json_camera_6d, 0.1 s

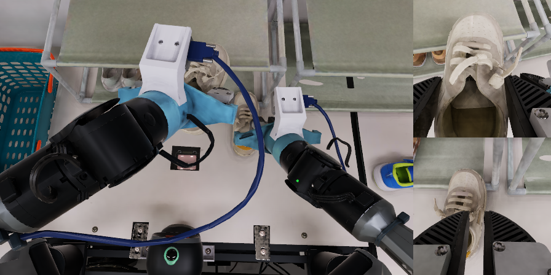R 129 -32 626, -11 -35 93, 99 -2 11, 15. L -16 -75 471, 28 -33 90, 95 19 -23, 64. Camera 846, 0 -29 -96
{"right": {"position": [0.129, -0.032, 0.626], "rotation": [0.020, -0.935, -0.354, 0.994, -0.020, 0.109], "gripper": 0.015}, "left": {"position": [-0.016, -0.075, 0.471], "rotation": [0.100, -0.923, -0.373, 0.955, 0.194, -0.225], "gripper": 0.064}}

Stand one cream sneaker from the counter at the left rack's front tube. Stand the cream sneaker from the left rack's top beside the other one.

{"right": {"position": [0.153, -0.034, 0.632], "rotation": [-0.014, -0.869, -0.495, 0.974, -0.125, 0.191], "gripper": 0.000}, "left": {"position": [-0.010, -0.039, 0.484], "rotation": [0.070, -0.936, -0.345, 0.955, 0.162, -0.248], "gripper": 0.024}}
